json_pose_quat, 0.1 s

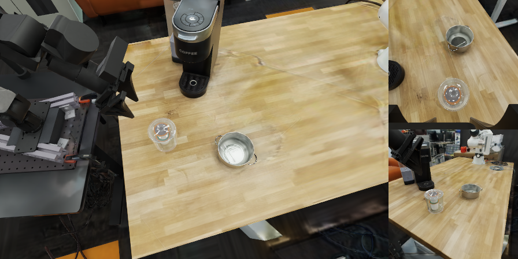R 392 -56 226, 69 -10 -71, -14 -99 0, 51. Camera 542 -358 664, 3 45 -89, 100 -7 -1
{"arm": {"position": [0.392, -0.056, 0.226], "rotation": [0.026, 0.923, -0.067, 0.378], "gripper": 0.051}}

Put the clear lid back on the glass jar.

{"done": true}
